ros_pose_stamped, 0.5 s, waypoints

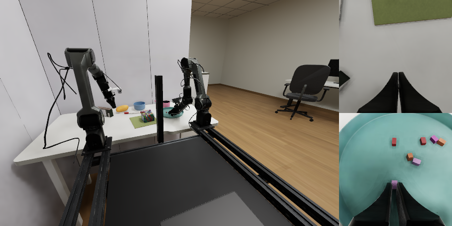R 285 -221 15, 66 22 -71, 31 -95 -1, 6. L 313 219 135, -1 -26 -97, -100 -5 2, 0. Camera -613 165 442, 85 -34 -39, -37 -93 0
right_pose: {position: {x: 0.2855, y: -0.2215, z: 0.0147}, orientation: {x: -0.914, y: -0.144, z: -0.373, w: 0.063}}
right_gripper: {position: 0.0060}
left_pose: {position: {x: 0.3132, y: 0.2188, z: 0.1349}, orientation: {x: 0.719, y: -0.683, z: 0.086, w: 0.096}}
left_gripper: {position: 0.0000}

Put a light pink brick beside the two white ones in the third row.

right_pose: {position: {x: 0.2803, y: -0.1925, z: 0.0875}, orientation: {x: -0.920, y: -0.155, z: -0.340, w: 0.117}}
right_gripper: {position: 0.0024}
left_pose: {position: {x: 0.3131, y: 0.2188, z: 0.1349}, orientation: {x: 0.719, y: -0.683, z: 0.086, w: 0.096}}
